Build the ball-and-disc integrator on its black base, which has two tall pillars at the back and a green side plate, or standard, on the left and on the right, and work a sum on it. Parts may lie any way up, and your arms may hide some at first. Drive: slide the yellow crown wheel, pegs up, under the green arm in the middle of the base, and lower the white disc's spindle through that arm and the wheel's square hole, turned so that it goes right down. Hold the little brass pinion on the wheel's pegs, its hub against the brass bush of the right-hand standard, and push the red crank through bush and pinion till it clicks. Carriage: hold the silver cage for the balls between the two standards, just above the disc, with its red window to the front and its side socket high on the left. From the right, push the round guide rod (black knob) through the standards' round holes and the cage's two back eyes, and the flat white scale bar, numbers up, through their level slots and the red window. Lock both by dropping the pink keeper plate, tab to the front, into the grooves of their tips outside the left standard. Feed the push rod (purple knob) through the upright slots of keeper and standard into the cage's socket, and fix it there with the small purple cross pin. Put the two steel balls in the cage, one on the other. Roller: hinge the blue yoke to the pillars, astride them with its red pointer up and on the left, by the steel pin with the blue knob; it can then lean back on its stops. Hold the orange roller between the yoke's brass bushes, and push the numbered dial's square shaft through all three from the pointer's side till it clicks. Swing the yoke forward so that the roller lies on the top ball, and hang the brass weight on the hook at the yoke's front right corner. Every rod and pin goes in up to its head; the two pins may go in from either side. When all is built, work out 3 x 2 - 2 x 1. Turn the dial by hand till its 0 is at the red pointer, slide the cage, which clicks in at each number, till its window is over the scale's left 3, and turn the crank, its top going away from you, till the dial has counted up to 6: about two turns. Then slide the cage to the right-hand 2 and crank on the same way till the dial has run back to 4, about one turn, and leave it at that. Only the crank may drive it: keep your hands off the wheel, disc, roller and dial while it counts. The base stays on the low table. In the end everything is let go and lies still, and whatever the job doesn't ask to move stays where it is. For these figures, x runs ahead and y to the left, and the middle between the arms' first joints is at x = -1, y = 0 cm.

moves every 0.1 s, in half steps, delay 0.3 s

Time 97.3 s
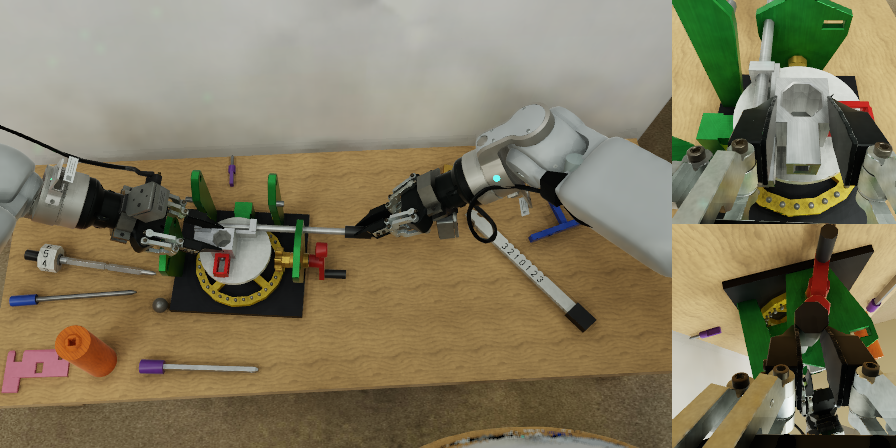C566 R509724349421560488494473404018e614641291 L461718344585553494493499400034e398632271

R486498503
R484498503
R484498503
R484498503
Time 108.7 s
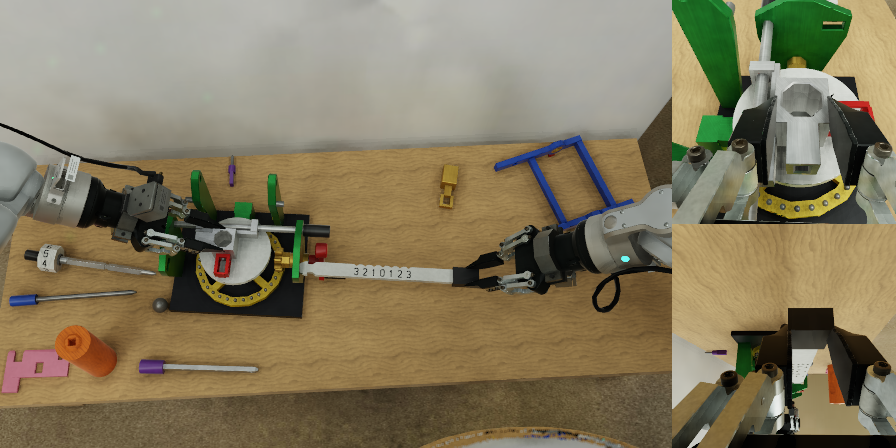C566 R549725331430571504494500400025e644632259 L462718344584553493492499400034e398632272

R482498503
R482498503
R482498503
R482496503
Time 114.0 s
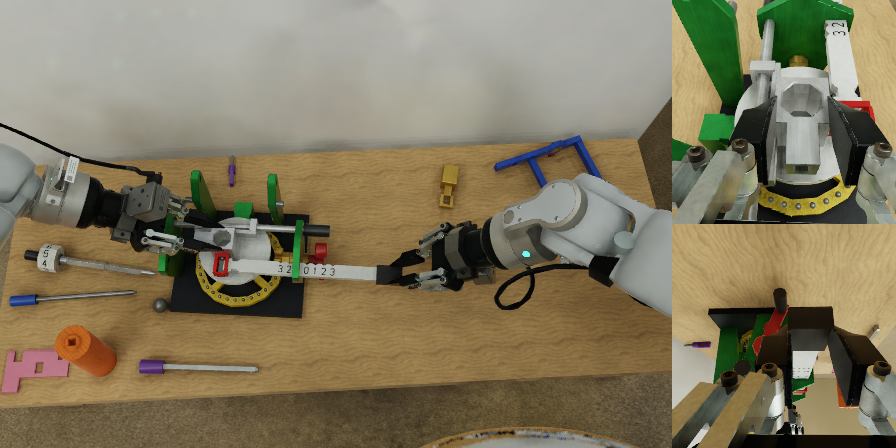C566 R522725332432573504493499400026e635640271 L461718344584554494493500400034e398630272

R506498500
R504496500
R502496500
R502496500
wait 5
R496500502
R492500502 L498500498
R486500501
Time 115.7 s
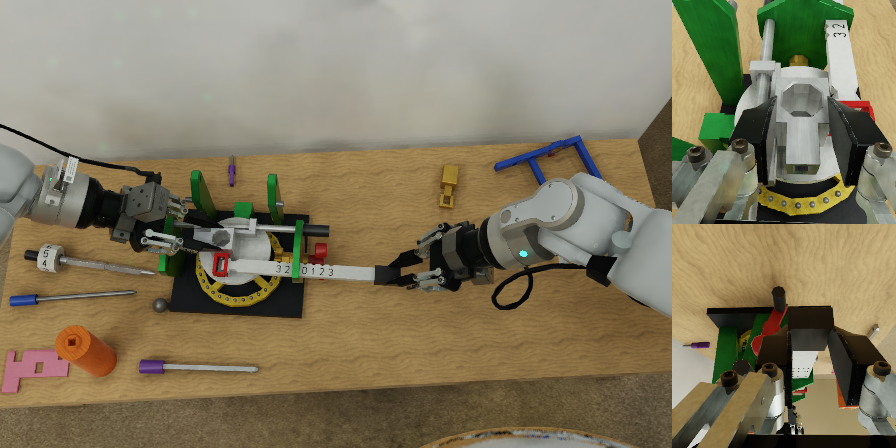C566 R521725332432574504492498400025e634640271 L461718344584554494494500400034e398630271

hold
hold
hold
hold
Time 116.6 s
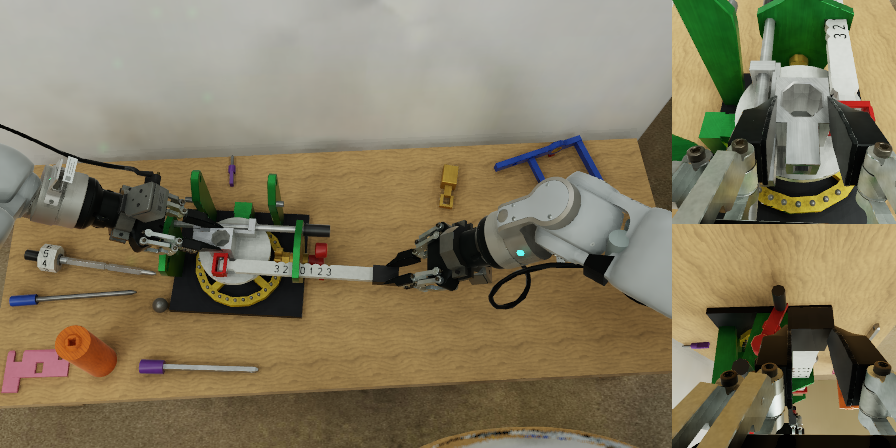C566 R521725332433574504492498400026e634640272 L461718344584554494493500400034e398630271

R482500501
R482500501
R484500501
R484500501
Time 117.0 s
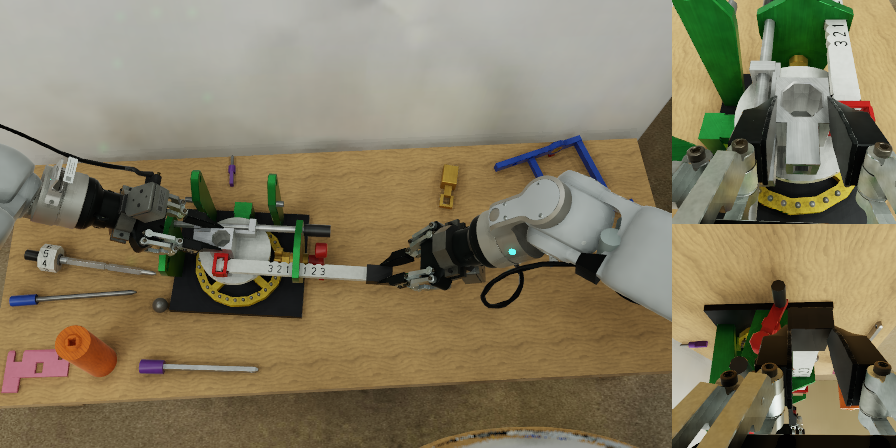C566 R517725332433574504492498400026e632641273 L461718344584554494493500400034e398630271

R482500501
R500500500
R500500500
hold
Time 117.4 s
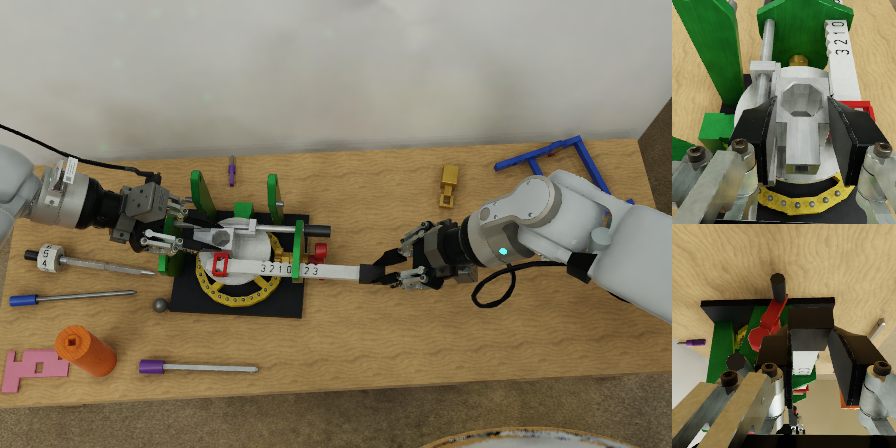C566 R516725332433574504492498400026e631642274 L461718344584554494494500400034e398630271

hold
hold
R498502500
R494500500 L502500500
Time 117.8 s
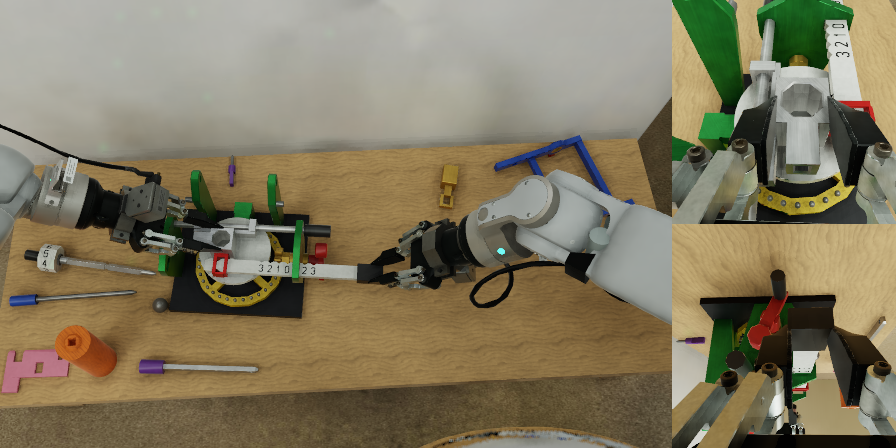C566 R515725332433574504492498400026e631642275 L461718344584554494494500400034e398630271

R490500500
R486500501
R484500501
R482500501
R480500501
R480500501
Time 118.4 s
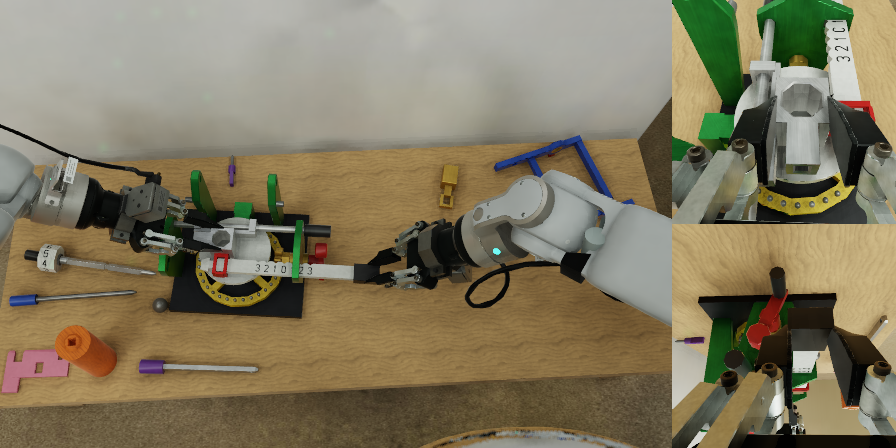C566 R513725332433574504492498400026e630642275 L461718344584554494493500400034e398630271

R482500501
R482500501
R482500501
R482500501
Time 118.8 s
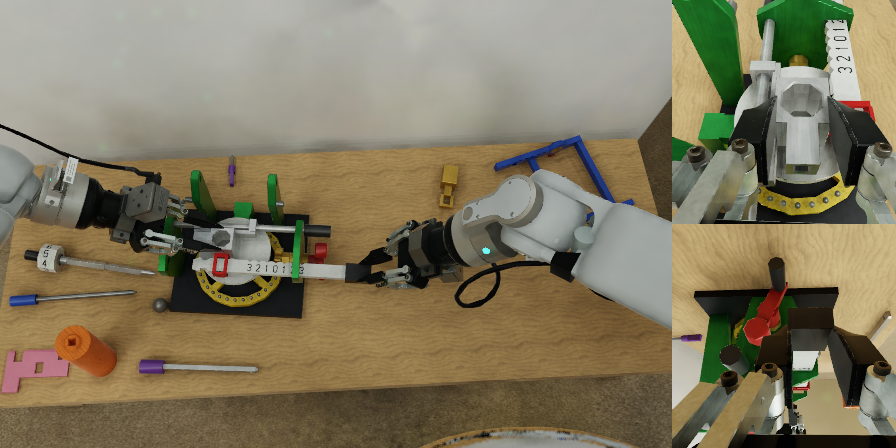C566 R510725332433574504492498400026e628643277 L461718344584554494493500400034e398630271

R484500501
R484500501
R484500501
R482500501
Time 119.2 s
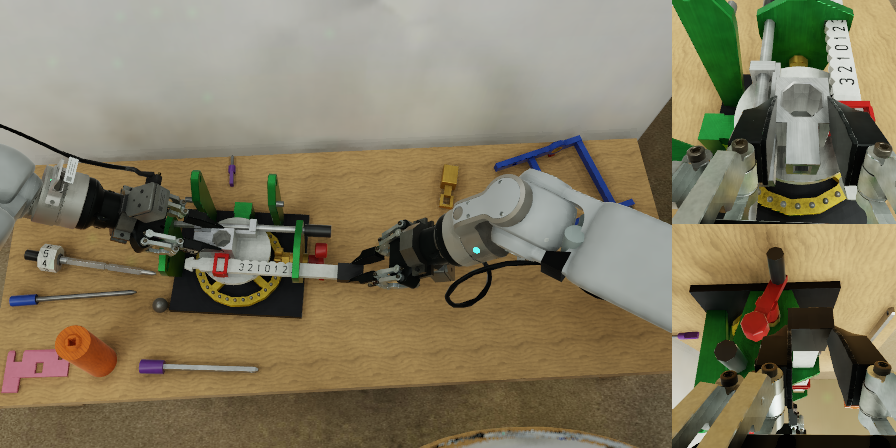C566 R508725333433574504492498400026e627644278 L461718344584554494493500400034e398630271

R482500501
R482500501
R482502501
R482502501
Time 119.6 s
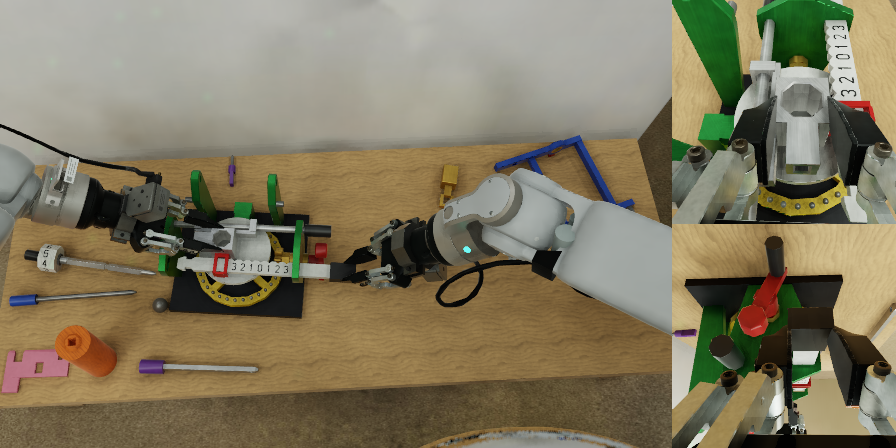C566 R504725333433574504492498400026e625645279 L461718344584554494493500400034e398630271

R484500501
R484502501
R484502501
R486502501
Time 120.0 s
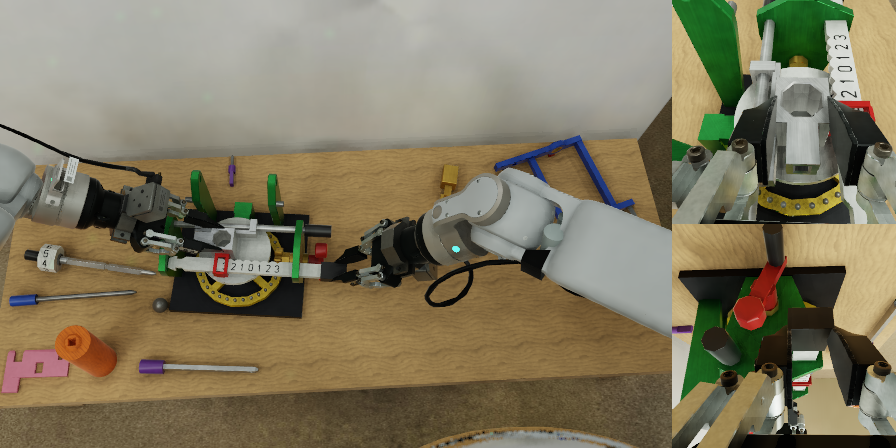C566 R501725333433574504492498400026e623646281 L461718344584554494493500400034e398630271

R500500500
R500500500
hold
hold
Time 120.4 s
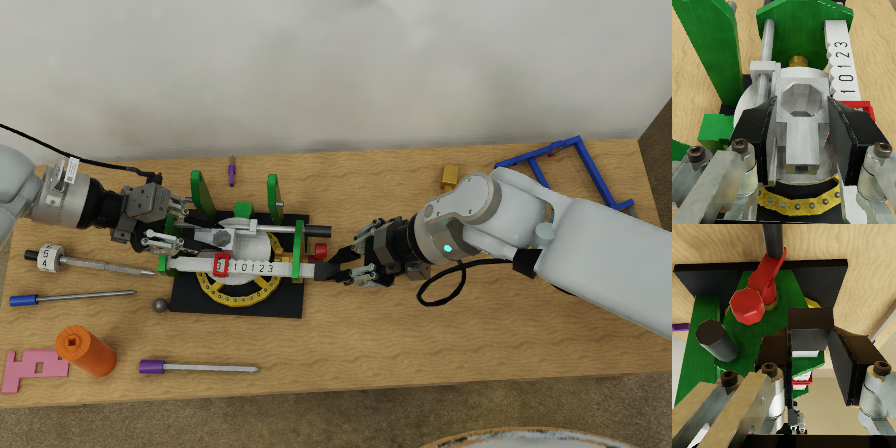C566 R499725333433574504492498400026e622647282 L461718344584554494493500400034e398630271

hold
R494500502
R488500501
R490500502
R488500501
R488500501
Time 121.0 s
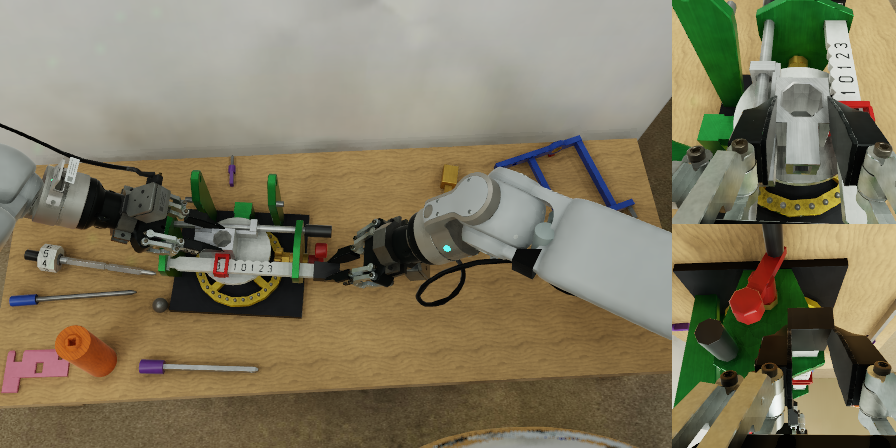C566 R499725333433574504492498400026e621647282 L461718344584554494493500400034e398630271

R490500502
R488500501
R484500501
R488500501e491490514
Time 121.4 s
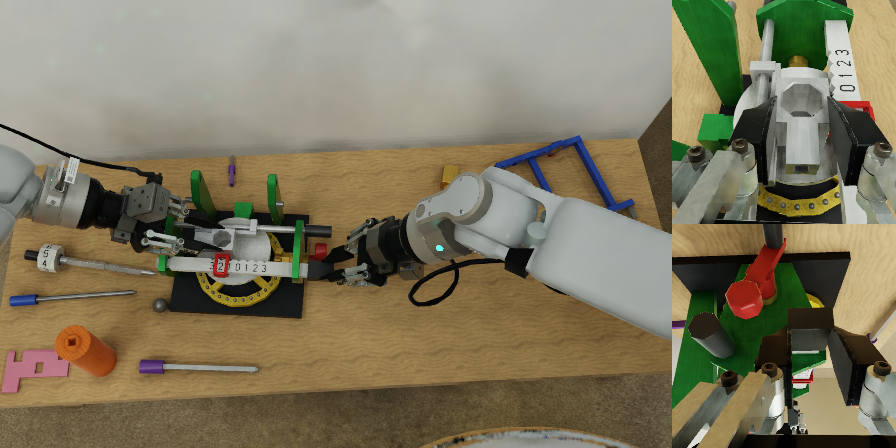C566 R497725333433574504492498400026e620647283 L461718344584554494493500400034e398630271

R490500502e493488514
R488500501
R492500502
R496500500
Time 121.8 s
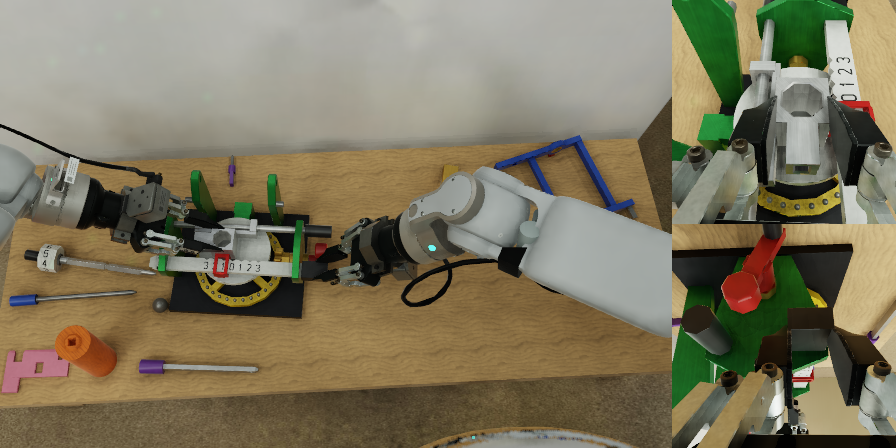C566 R495725333433574504492498400026e619647284 L461718344584554494493500400034e398630271

R496500500
R494500502
R494500502
R500500500
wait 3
L500500500500500500521
L500500500500500500521
L500500500500500500518
L500500502500500500505
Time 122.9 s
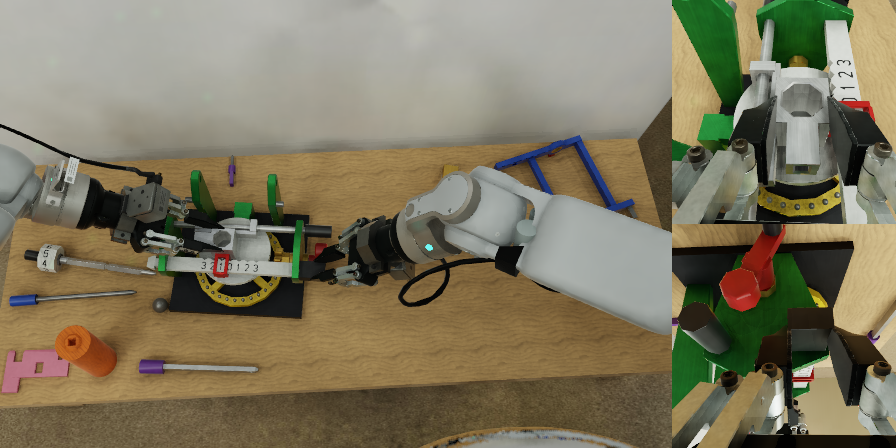C566 R494725333433574504492498400026e618646285 L461718344584554494493500400035e398630271

hold
hold
hold
L478488503
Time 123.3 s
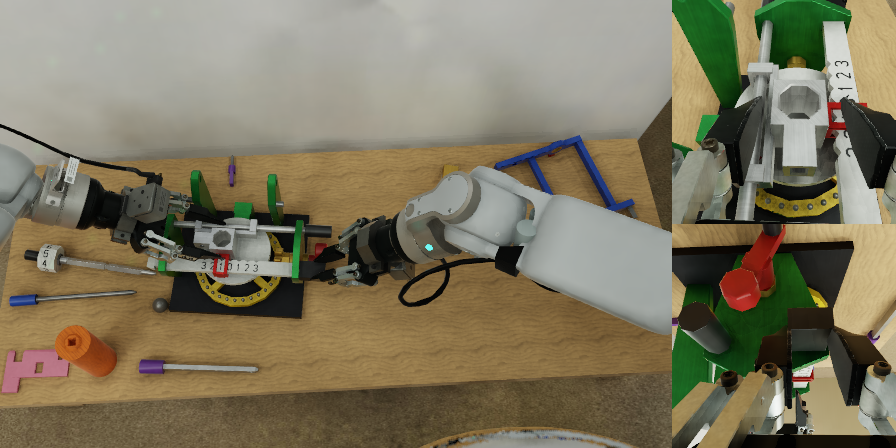C566 R494725333433574504492498400026e618646285 L461718344584553494493499400053e397630271

L458474504
L450470508
L450472508
L468482504
L478488505
L490494502
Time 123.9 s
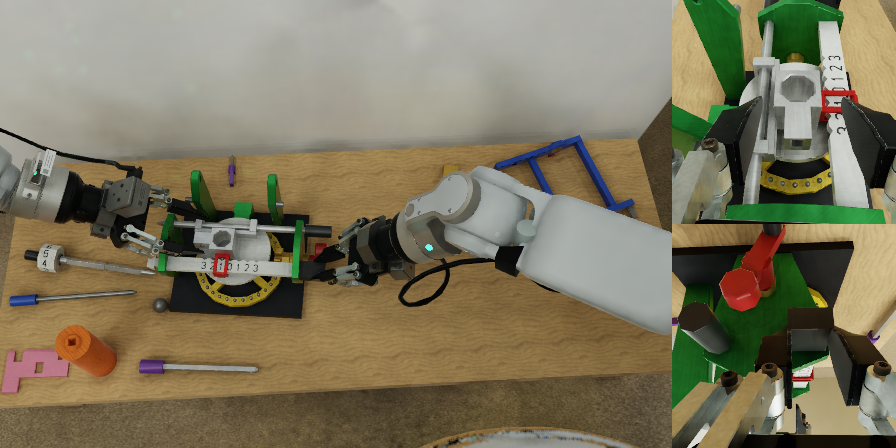C566 R494725333433574504492498400026e618646285 L455714344584553493492499400053e397629271

L494498502
hold
hold
hold
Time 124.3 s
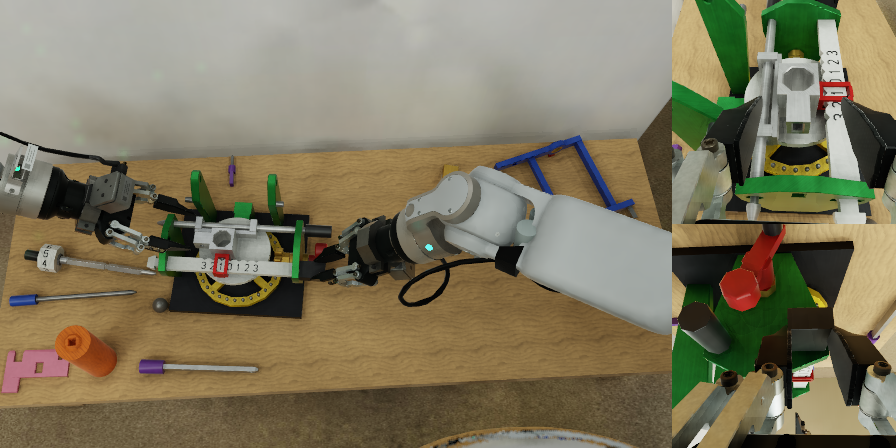C566 R494725333433574504492498400026e618646285 L451712344584553493493499400053e395628269

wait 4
L496468502500484506500
L492438504500468510500
L494418492502468510500
L507422484500470510500
L511424487500470508500
L507426488500472508500
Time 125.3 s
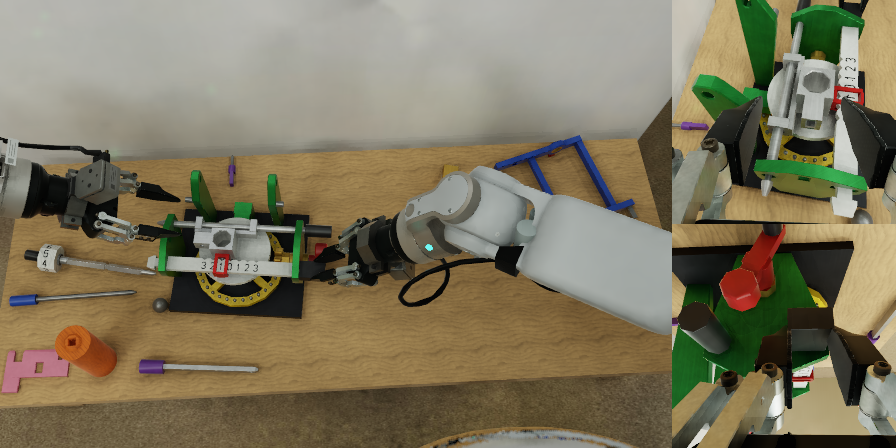C566 R494725333433574504492498400026e618646285 L447704347581558508510500401053e388620260

L506438490500476508500
L508446494502482506500
L508466492500490504500
L506478494500494502500
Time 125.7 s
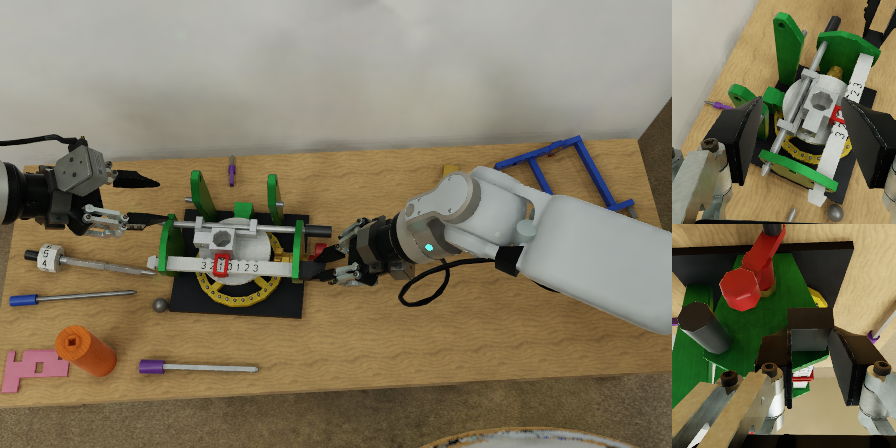C566 R494725333433574504492498400026e618646285 L446690347572564526534501406053e380611242

L506492496
L504498496
L504502498
hold
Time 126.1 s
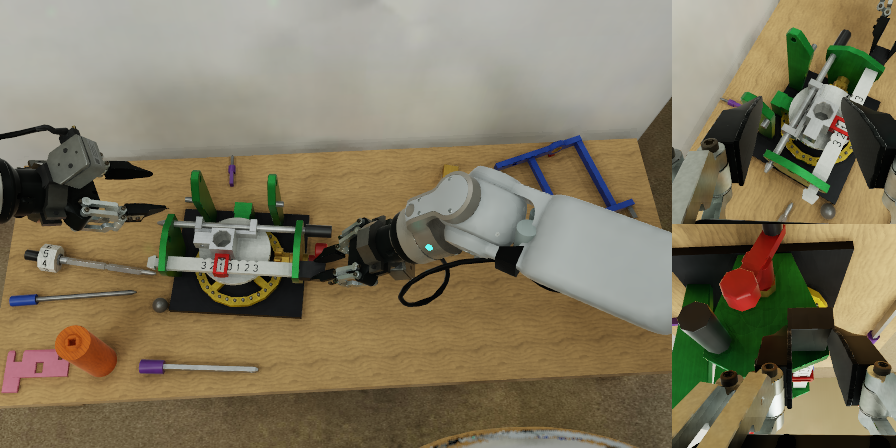C566 R494725333433574504492498400026e618646285 L447683346568566532541502409053e378609236

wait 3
R500500500500500500521 L454506494500490496490
R500500500500500500521 L404512491500482492490
R520476499500500500518 L379534472502470490493
R542454496500500500506 L388550456502466490500
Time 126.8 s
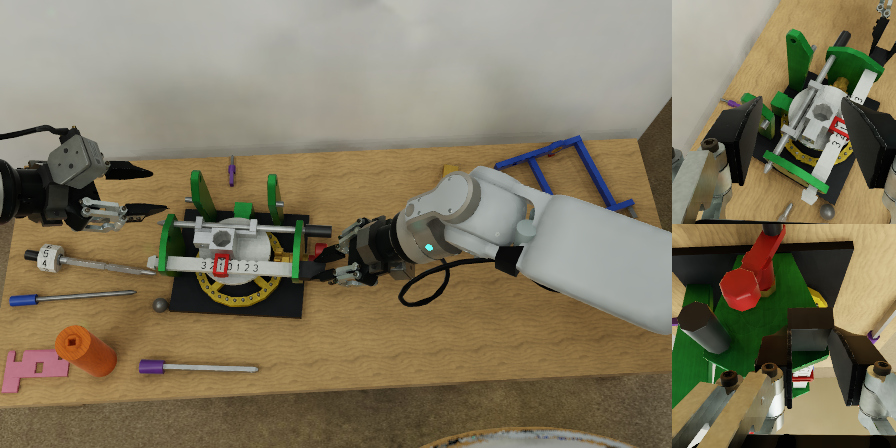C566 R494725333433574504492498400026e619646285 L446683346568565533542502409052e378609234

R538448504496516496500 L405564433502464490500
R520454507492530494500 L415564434504460490500
R496468500492532494485e506494498 L431564429502462490500
R490484500492534492485e494502506 L441560431500466492500
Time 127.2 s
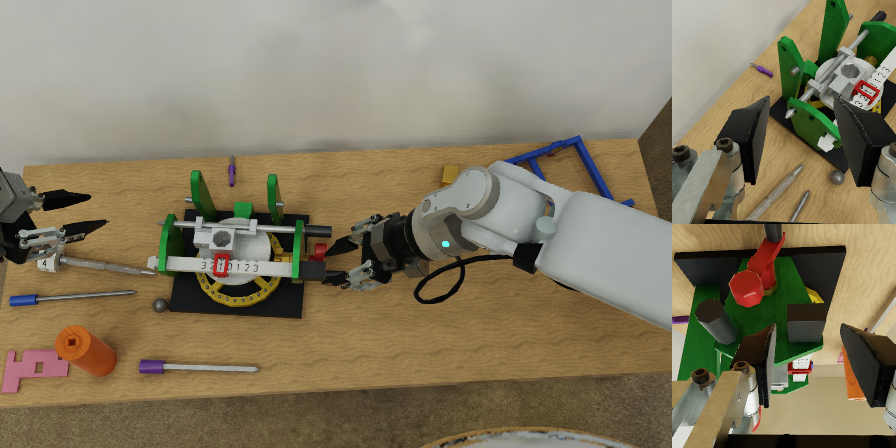C566 R500720334434575505489497401045e622644283 L424688341564559549560502420044e376609219

R484492499492534492489 L449558433498468494500
R480490499490534494500 L451558436498466496500
R486494501490532492500e476460541 L455558434498468498500
R488494505492532490500 L457558432496468498500e505474480
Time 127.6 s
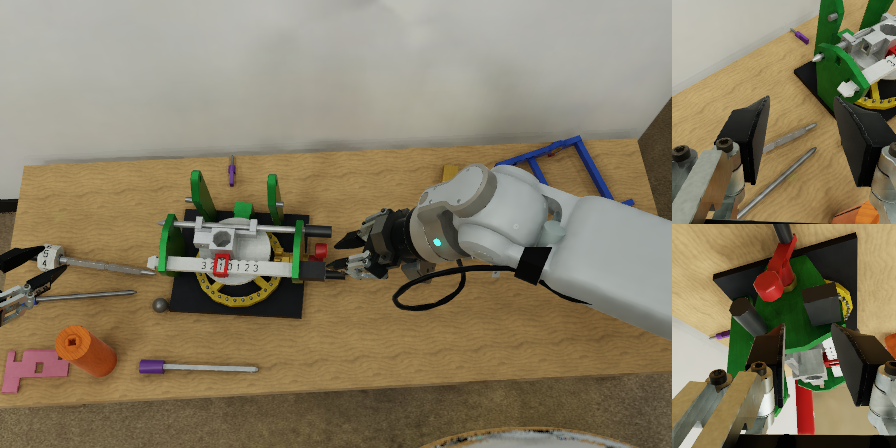C566 R500715336441579517463492407032e623642283 L409700329551554567580500440044e377607204

R486496505492534490500 L455560430494468498500e504474490
R482494503492536492500e456502532 L458564426492468500500
R480490505490540492500e448494540 L454568420490466502500
R482490507491544488500 L454576412488466501500
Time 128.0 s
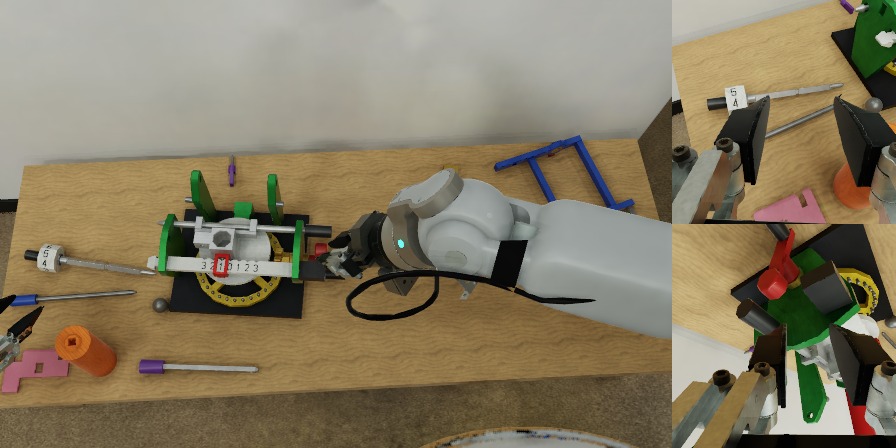C566 R497715337454585526436489424031e616639290 L397712315531554578593498464044e378603198

R479492511491544488500 L458574412488468501500
R479492513489546489500e426488540 L464574414488472501500
R483490517488546491500e426480540 L477560431490480502500
R485490517491546488500 L481552441490486502500
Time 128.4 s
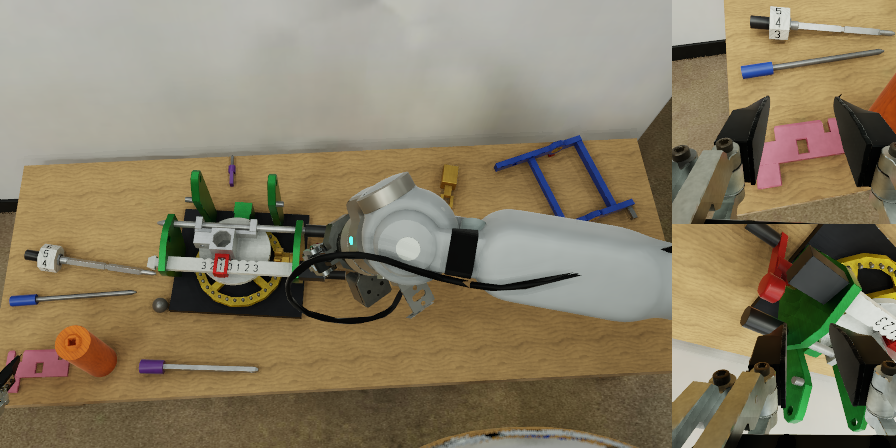C566 R493714337471590531414490449031e604639297 L386726299509559580599498490044e379602198

R487494515491544488500 L486534461494490502500
R481492513490542492500e427470528 L491522474496494500500
R487494515492536494500e441456527 L496510490
R493494518496528492500 L498506494
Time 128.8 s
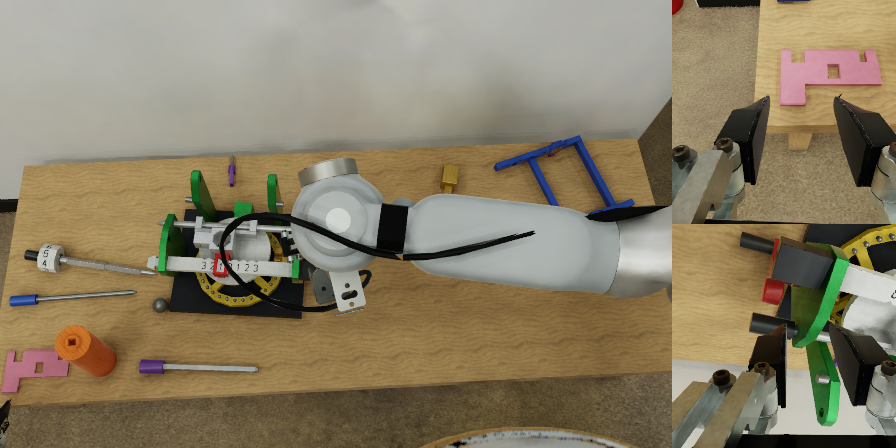C566 R490713339489595530402495481031e589637304 L381736288499564577600499502044e378602201

R497498512496518494500 L500504498
R496498508498512498500e479464513 L500502498
R498496508500506500500e490464509 L498502498
R502496510
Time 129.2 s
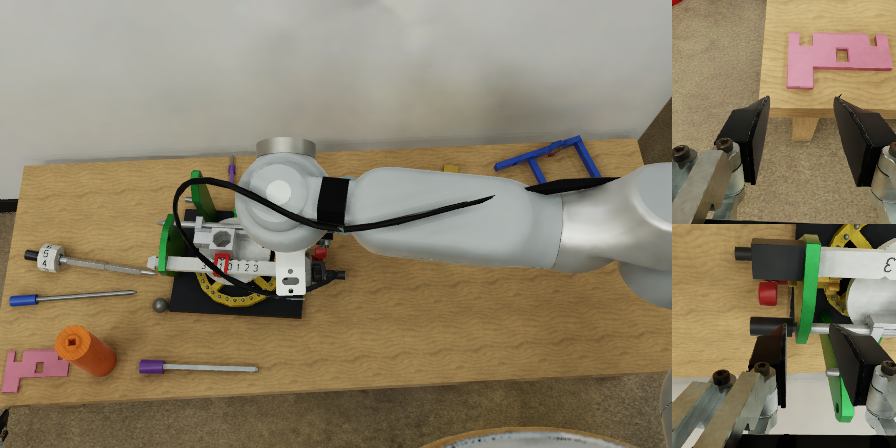C566 R488712341500596527400499502031e579632308 L381737287499564577600499503044e378603202

hold
hold
hold
hold
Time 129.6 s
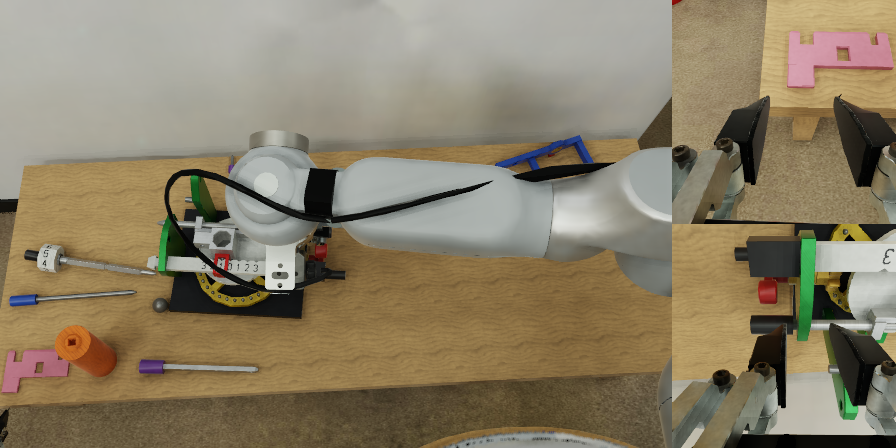C566 R488712342501596527400499505031e577629309 L381737287499564577600499503044e378603202

hold
R500516504
R502530508
R504536506e490480506
R502530504e488470507
R503518512
R502514508
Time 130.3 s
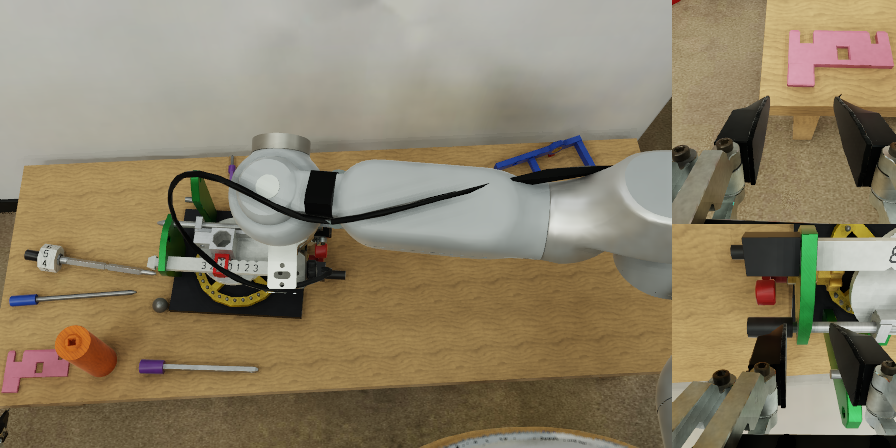C566 R488716342500596526400499505031e576629309 L381737287499564577600499503044e378603202

R500510502
R500512500e490480506
R500514502e488476505
R504512508
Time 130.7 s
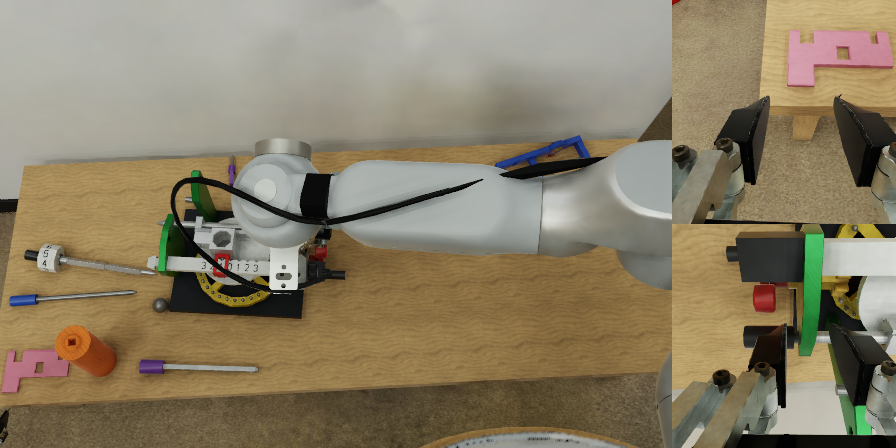C566 R488719344501596527400499505031e575626310 L381737287499564577600499503044e378603202

R502512506
R498508502498500500469
R498504498498500500469
R498500498500500500481
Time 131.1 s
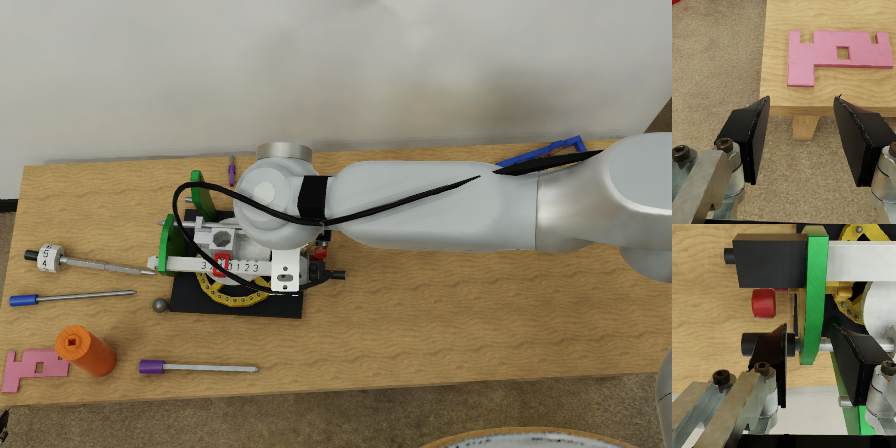C566 R488722345501596527400499505031e574624310 L381737287499564577600499503044e378603202

R500500498500500500491
R500500498500500500491
R500500498500500500491
hold
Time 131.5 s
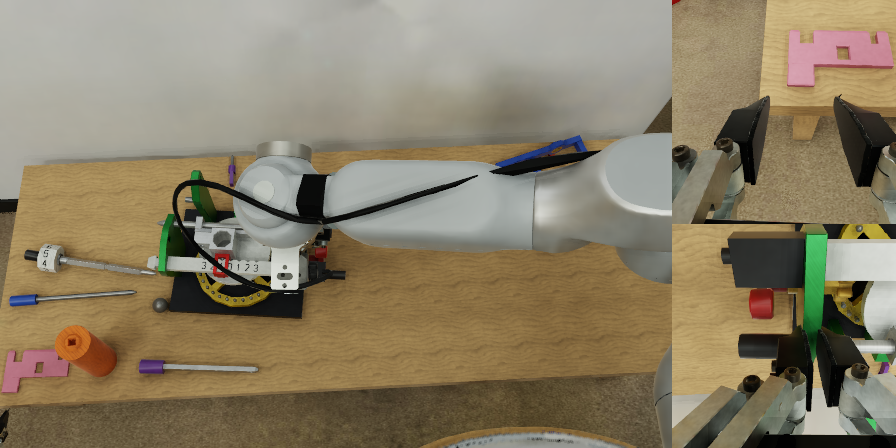C566 R488723345501596526400499505010e574624310 L381737287499564577600499503044e378603202

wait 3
R514500495500502500491
R528500491500504500491
R537500490500506498491
R538500494500506498491
R542500494500506498491
R546500494500508498491e528476499
R546502496500508498491e526472499
